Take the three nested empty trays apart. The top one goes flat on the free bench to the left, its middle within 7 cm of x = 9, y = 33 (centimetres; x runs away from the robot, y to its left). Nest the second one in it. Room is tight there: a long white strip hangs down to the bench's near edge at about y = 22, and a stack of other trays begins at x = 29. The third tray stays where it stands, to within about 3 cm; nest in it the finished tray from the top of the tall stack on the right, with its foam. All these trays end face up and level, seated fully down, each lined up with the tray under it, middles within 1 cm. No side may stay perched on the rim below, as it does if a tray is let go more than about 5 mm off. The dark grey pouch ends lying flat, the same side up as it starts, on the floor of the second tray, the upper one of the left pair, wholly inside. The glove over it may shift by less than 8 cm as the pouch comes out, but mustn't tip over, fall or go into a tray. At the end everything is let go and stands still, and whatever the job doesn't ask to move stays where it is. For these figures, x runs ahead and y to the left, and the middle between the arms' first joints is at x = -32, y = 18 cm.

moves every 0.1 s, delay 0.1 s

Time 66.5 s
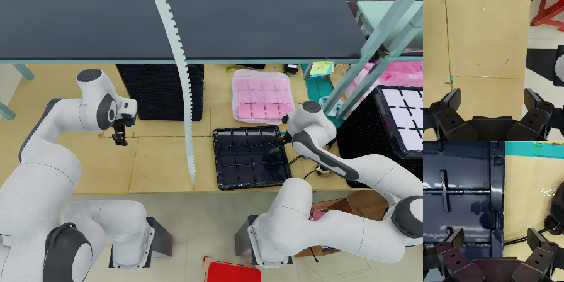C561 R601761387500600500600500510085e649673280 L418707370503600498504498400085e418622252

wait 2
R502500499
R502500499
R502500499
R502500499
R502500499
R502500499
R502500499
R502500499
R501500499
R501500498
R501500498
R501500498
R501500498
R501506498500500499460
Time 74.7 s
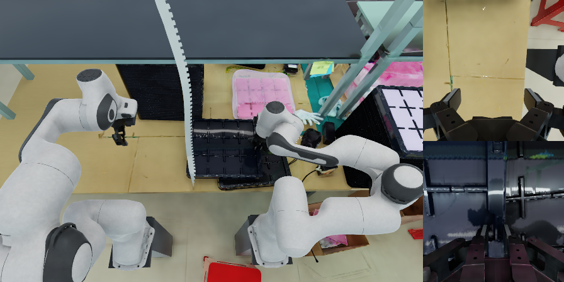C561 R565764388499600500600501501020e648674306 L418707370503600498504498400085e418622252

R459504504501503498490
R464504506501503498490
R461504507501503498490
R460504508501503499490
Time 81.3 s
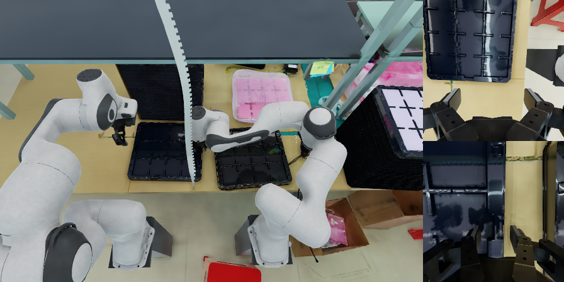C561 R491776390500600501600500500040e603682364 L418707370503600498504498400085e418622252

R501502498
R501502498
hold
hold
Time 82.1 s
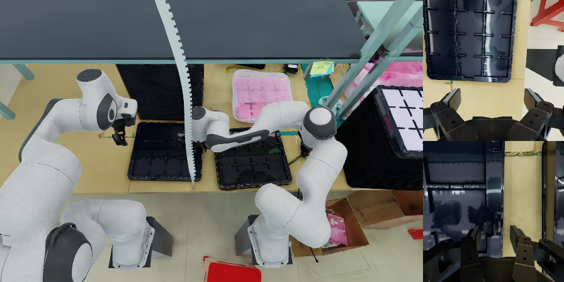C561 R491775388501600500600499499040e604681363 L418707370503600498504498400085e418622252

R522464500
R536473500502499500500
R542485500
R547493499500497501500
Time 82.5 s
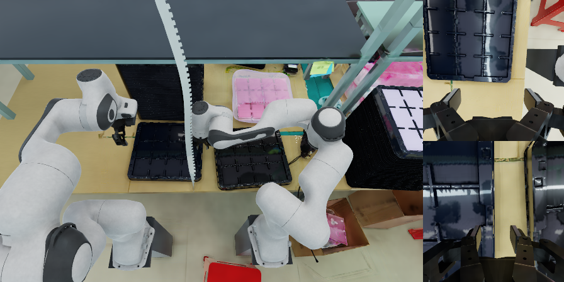C561 R498765388502600501600498499040e610676359 L418707370503600498504498400085e418622252

R548496498500497502500
R547496498500497502500
R535495498500498503500
R535494499501498503500
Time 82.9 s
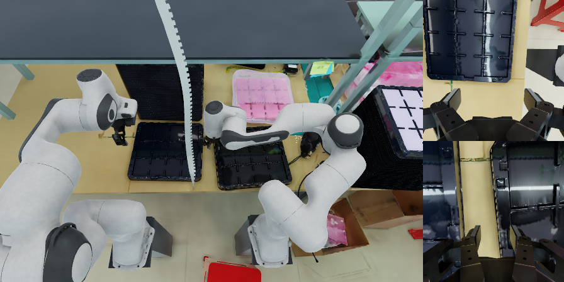C561 R512766388503600500600497500040e620674352 L418707370503600498504498400085e418622252

R535494500501497503500
R539494501502497503500
R532494502502497503500
R535494503502497503500
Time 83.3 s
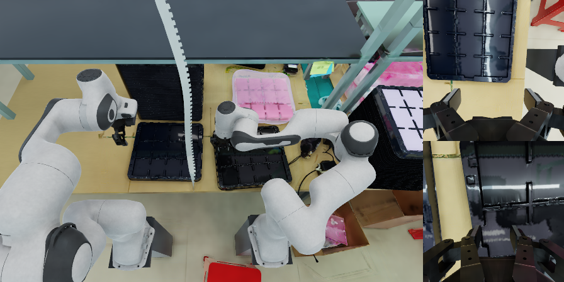C561 R524766387503600498600497501040e629674343 L418707370503600498504498400085e418622252

R537493504503497503500
R540493504503497502500
R533493505503498502500
R535493505504498502500
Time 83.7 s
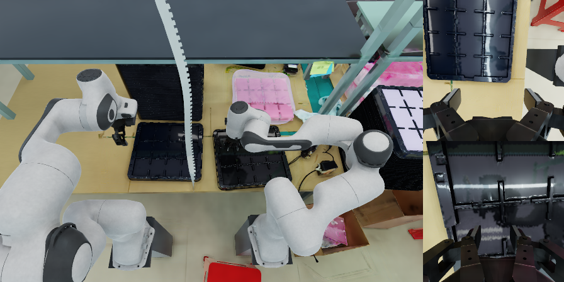C561 R536766386502600497600498502040e636674334 L418707370503600498504498400085e418622252

R537494505504497502500
R541494505504497502500
R534494506504497502500
R536493507505497502500
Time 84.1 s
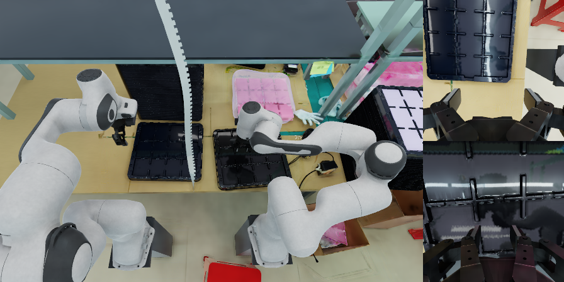C561 R547766386502600496600498503040e642674323 L418707370503600498504498400085e418622252

R538493507505497502500
R542493508505497501500
R535493508505497501500
R537493508505497501500
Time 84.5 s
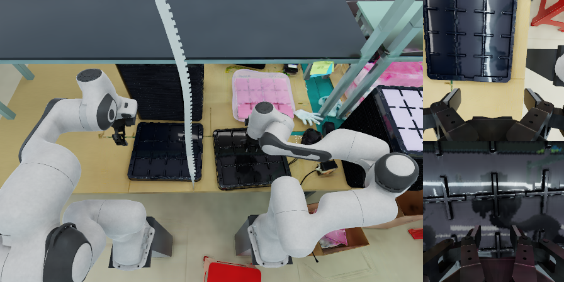C561 R559766385501600496600499504040e646674312 L418707370503600498504498400085e418622252

R539493508505497501500
R543493509505497501500
R536493509505497501500
R538493509505497500500
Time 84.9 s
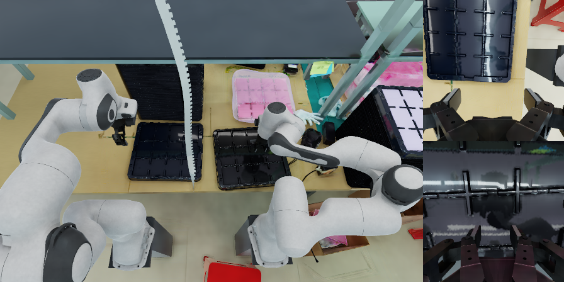C561 R571766385500600496600500506040e648673302 L418707370503600498504498400085e418622252

R540493508505497500500
R544493509505497500500
R538493509505498500500
R538494510505498500500
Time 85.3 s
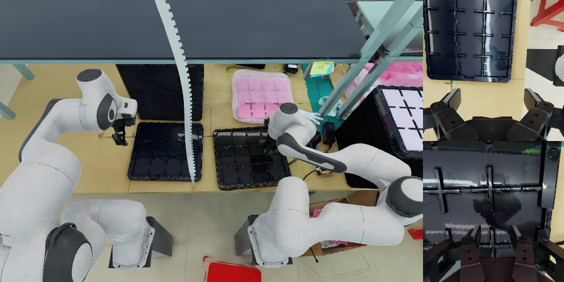C561 R582766385500600496600500507040e649673293 L418707370503600498504498400085e418622252

R535494512505498500500
R533494513505497500500
R530494514505498499500
R526494514505498499500
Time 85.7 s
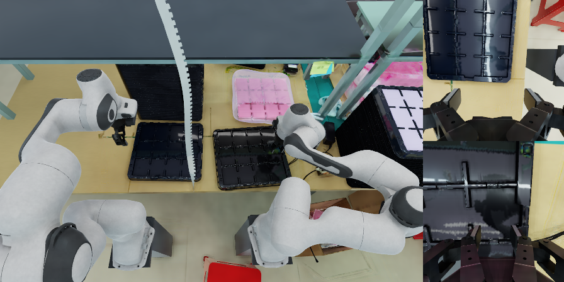C561 R592765384500600496600501508040e649673286 L418707370503600498504498400085e418622252

R522495513505498499500
R518497513504498499500
R516499513504498499500
R516501513504498499500
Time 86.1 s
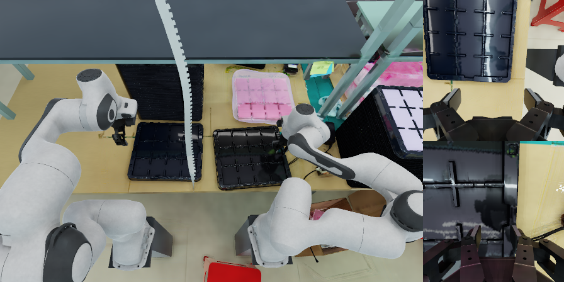C561 R597765384500600496600501508040e649674283 L418707370503600498504498400085e418622252

R516503513504498499500
R517504513505498499500
R515502513505499499500
R513501513505499499500
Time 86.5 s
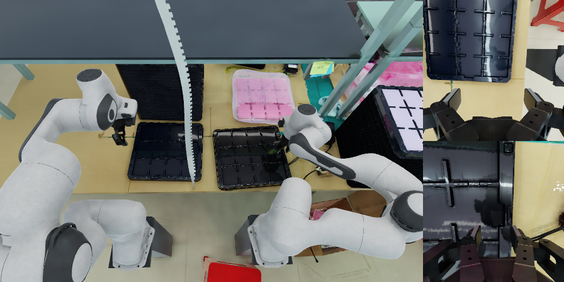C561 R599767384499600495600501509040e649674283 L418707370503600498504498400085e418622252

R510499514506499499500
R509498515506498499500
R508498515506498499500
R508498515506498499500
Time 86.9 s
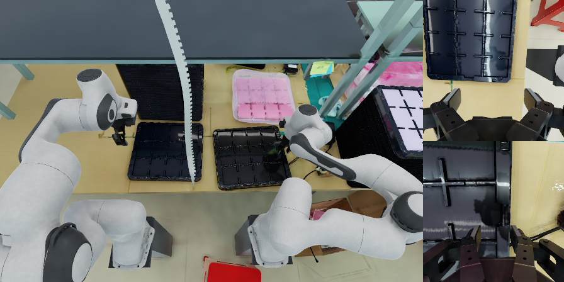C561 R600767384500600496600501509040e649674282 L418707370503600498504498400085e418622252

R507498512505499500500
R504499508
R501500505
R498500502
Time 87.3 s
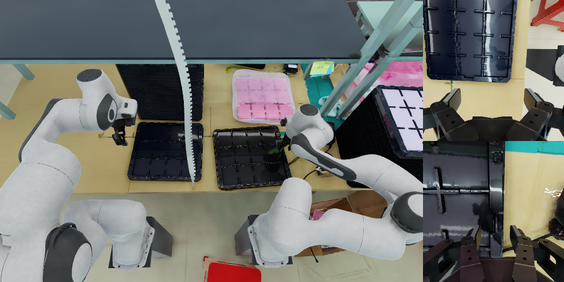C561 R602766387501600500600499510040e649674282 L418707370503600498504498400085e418622252

R496501501
R496500501
R496500501
R496500501
